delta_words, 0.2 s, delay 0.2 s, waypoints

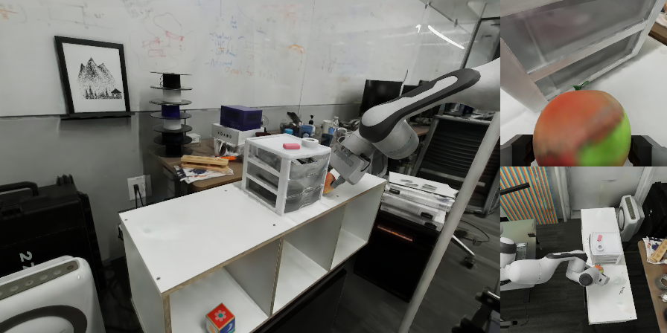R 292 319 743, -53 85 -3, -5 1 100, 68. Camera 668, 3 37 93, 100 -7 0

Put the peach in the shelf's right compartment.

R right 30 up 50 tipaway 0 close 4
